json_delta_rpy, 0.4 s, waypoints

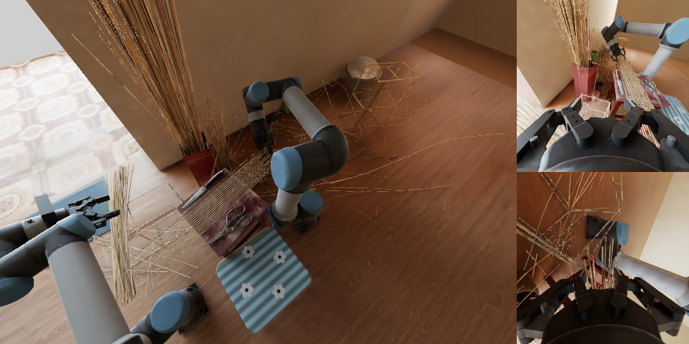R 290 -305 330, -73 22 -64, -67 -11 73, 55. L 358 311 452, 11 -88 -46, -96 -22 18, 85. Camera -143 65 1075, 42 -31 -85, -60 -80 0

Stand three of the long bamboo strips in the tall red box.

{"right": {"position": {"x": 10.8, "y": 3.9, "z": 52.1}, "rotation": {"roll": -9.6, "pitch": 19.6, "yaw": -6.9}, "grip": 0.28}, "left": {"position": {"x": -0.2, "y": -0.3, "z": -0.6}, "rotation": {"roll": 0.0, "pitch": -0.2, "yaw": 0.2}}}
